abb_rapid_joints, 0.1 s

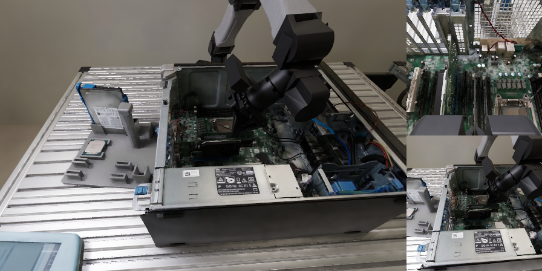R joints 37 130 110 -80 41 104, 374 184 77, 29 -60 -75, -89 -45 2, 2. Camera 747 245 451, -64 -26 -73, -39 92 2
MoveAbsJ [37.1,130.0,109.9,-80.1,40.9,103.8], vmax, fine, tool0;
g_MoveTo 1.9;

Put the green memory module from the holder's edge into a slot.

MoveAbsJ [37.2,130.3,109.0,-79.0,41.1,104.1], vmax, fine, tool0;
g_MoveTo 0.0;
